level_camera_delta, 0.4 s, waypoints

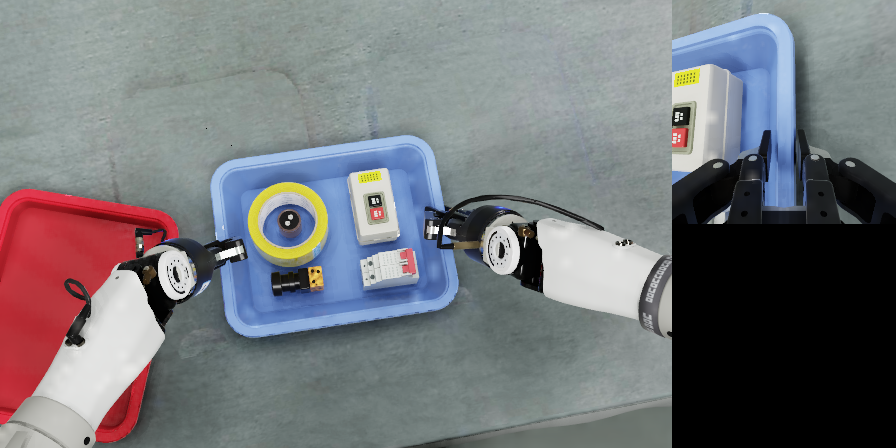R 144 1126 322, -40 80 44, 91 38 14, 24. L -154 1127 276, 29 86 42, -92 38 -14, 24. Camera 1159, 0 96 26, 100 0 0

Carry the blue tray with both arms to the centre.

R500501499500499500523 L504500500500501500522
